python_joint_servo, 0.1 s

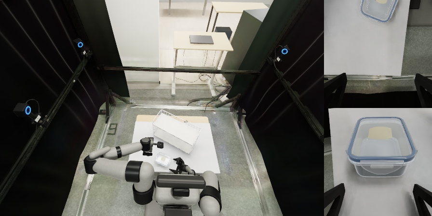R joints 43 28 -6 -115 -13 -12 -52, 267 -13 21, 33 86 -38, 93 -36 -1, 89. L joints -55 73 -75 -142 -7 59 -58, 304 178 248, 1 0 -100, -100 1 -1, 89. Camera -111 67 1291, 62 2 -79, 4 -100 0
right.servo_j([0.752, 0.493, -0.097, -2.007, -0.226, -0.212, -0.905])
right.gripper.move(0.089)
left.servo_j([-0.958, 1.267, -1.302, -2.483, -0.124, 1.025, -1.015])
left.gripper.move(0.089)

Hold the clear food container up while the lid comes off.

right.servo_j([0.726, 0.458, -0.134, -1.982, -0.264, -0.210, -0.889])
left.servo_j([-0.962, 1.265, -1.297, -2.480, -0.122, 1.023, -1.023])
